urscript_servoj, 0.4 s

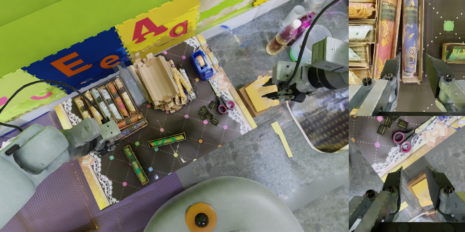R joints 100 30 -160 119 73 -23 -21, 362 -306 172, 21 27 -94, 83 -56 2, 28. L joints -37 -53 107 -90 -59 20 27, 453 128 21, 2 -31 -95, -100 -6 0, 28. Camera 321 -17 753, 15 -7 -99, -45 -90 0
servoj([1.7494, 0.5240, -2.7904, 2.0854, 1.2821, -0.3970, -0.3703]) # right
rq_move(179) # right
servoj([-0.6511, -0.9325, 1.8641, -1.5687, -1.0301, 0.3428, 0.4762]) # left
rq_move(176) # left

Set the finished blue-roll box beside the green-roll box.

rq_move(178) # right
servoj([-0.6441, -0.9343, 1.8647, -1.5639, -1.0286, 0.3389, 0.4717]) # left
rq_move(197) # left
